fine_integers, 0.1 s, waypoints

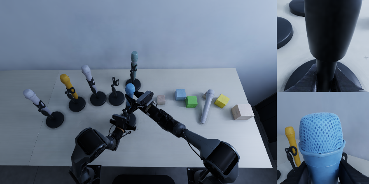R 364 72 294, 65 76 -5, 74 -65 -19, 38. L 328 108 51, 84 -27 -47, -29 -96 3, 16. Camera 4 1 967, 48 4 -87, 2 -100 -3
36427,7218,29411,-17745,-6158,-15501,3848,32795,10771,5147,25323,-3558,15065,1605

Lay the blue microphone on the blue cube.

36255,6307,33081,-17241,-5938,-15807,0,32215,11329,4205,25759,-3784,14737,0
